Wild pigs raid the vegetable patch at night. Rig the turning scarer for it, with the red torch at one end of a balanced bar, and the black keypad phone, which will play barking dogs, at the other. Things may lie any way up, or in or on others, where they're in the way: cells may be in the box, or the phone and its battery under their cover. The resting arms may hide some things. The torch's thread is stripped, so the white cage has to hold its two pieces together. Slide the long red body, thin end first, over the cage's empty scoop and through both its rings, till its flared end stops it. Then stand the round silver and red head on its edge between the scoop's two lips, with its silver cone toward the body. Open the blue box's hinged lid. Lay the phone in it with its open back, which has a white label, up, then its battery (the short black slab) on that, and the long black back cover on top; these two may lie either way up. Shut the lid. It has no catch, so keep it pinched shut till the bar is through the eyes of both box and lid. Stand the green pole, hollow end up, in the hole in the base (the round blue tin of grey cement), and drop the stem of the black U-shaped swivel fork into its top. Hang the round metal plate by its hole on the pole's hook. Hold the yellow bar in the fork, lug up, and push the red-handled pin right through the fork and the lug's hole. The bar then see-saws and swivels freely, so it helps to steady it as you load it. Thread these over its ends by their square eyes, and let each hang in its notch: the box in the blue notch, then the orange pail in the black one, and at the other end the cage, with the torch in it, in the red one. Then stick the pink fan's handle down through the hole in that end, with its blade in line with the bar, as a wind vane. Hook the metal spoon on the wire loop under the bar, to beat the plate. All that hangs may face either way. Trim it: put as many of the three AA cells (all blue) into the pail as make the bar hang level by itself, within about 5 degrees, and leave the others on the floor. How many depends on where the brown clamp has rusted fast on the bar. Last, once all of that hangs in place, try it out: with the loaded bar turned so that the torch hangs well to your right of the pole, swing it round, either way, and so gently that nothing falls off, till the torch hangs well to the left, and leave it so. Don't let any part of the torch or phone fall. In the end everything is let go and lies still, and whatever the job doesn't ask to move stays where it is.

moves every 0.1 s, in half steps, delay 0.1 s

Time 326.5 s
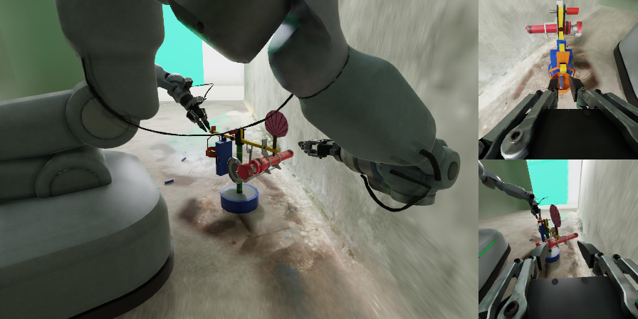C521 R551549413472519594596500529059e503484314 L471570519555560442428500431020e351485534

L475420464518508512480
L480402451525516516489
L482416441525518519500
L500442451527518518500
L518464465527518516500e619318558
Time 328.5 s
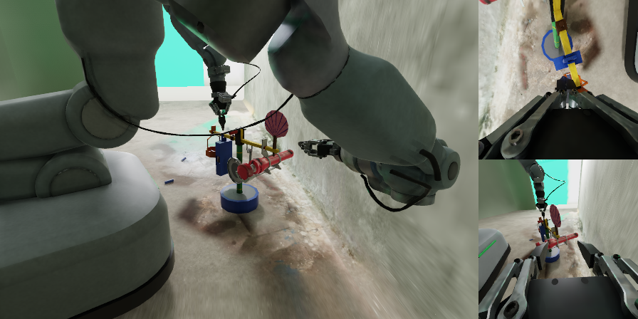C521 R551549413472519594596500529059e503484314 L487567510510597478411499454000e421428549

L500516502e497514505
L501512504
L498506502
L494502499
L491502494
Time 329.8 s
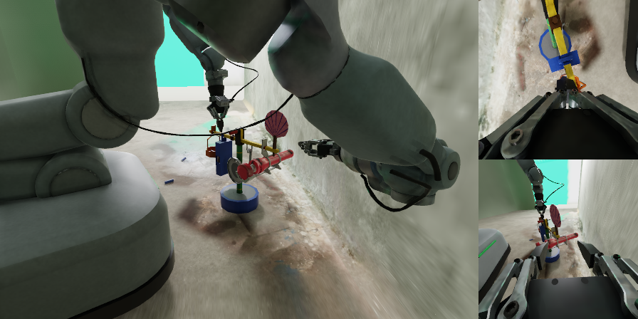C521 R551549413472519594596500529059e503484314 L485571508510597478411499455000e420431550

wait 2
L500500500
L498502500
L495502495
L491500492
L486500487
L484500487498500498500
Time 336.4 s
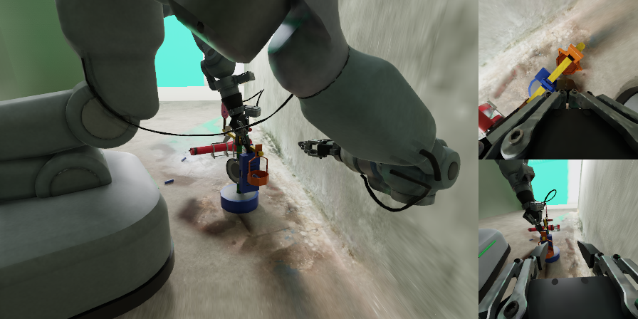C521 R551549413472519594596500529059e503484314 L512571453531594487460501408000e458449533

L466420487498500500540
L464420486498500500540
L466420489500502498540
L464420486500502498532
L479452492500502500520
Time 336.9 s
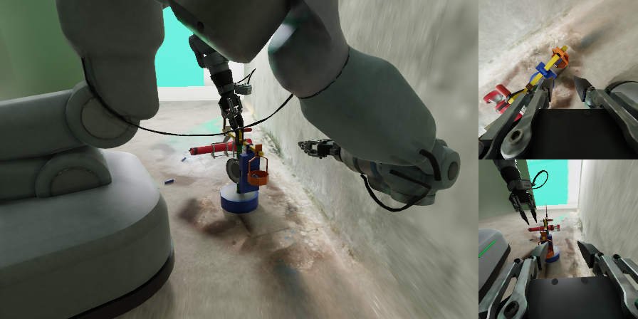C521 R551549413472519594596500529059e503484314 L505554451531594487461500408039e454440536

L495482497500502500510e499480496
hold
hold
hold
hold
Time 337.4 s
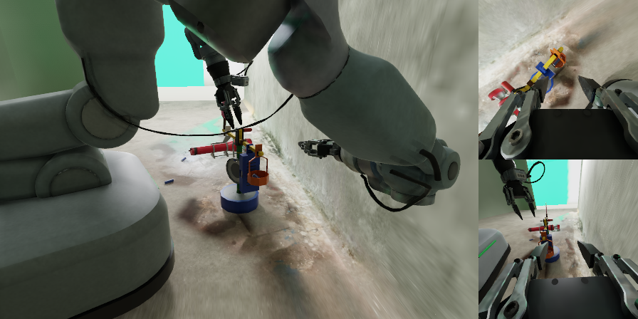C521 R551549413472519594596500529059e503484314 L502548450531594486460500408058e452435536

hold
hold
hold
hold
hold
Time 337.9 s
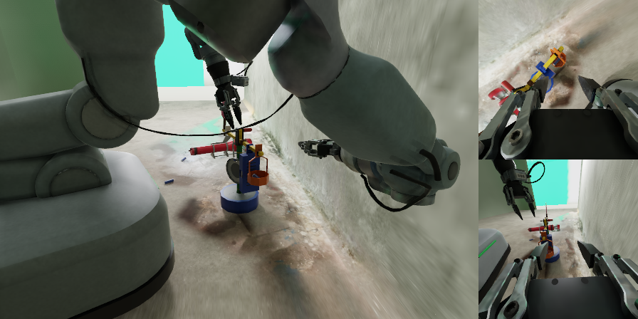C521 R551549413472519594596500529059e503484314 L502548450531594487460500408058e452435536

hold
hold
hold
hold
hold
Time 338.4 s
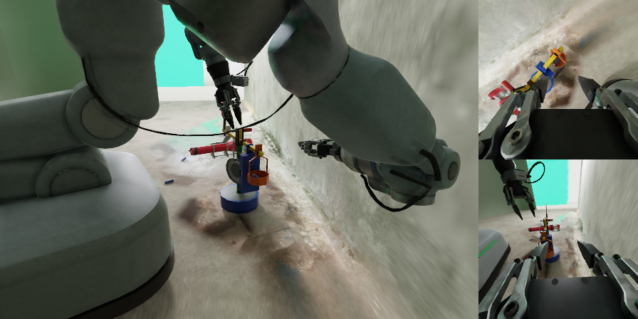C521 R551549413472519594596500529059e503484314 L502548450531594487460500408058e452435536

done
